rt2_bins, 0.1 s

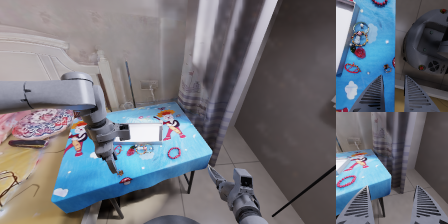R 391 -227 105, 88 -12 -47, -13 -99 0, 119. L 397 258 134, 0 0 -100, -95 -31 0, 57. Base. Camera 49 27 670, 81 0 -59, 0 -100 0

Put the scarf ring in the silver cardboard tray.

0 128 128 128 128 128 128 2 128 128 128 128 128 128 132 132 128 127
